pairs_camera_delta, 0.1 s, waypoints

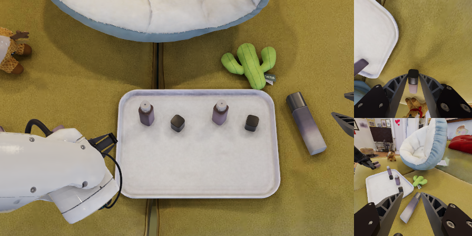R 284 -13 844, -70 -34 63, 63 -72 31, 43. L -182 72 913, -19 2 98, -81 56 -17, 26. Camera 895, 0 -44 -90

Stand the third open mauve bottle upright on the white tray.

R: position x=-14 y=+8 z=+0 rotation rx=-1.3 ry=+0.7 rz=+0.2 grip=+1 | L: position x=+2 y=-11 z=-11 rotation rx=+0.3 ry=+0.2 rz=-0.2 grip=-14
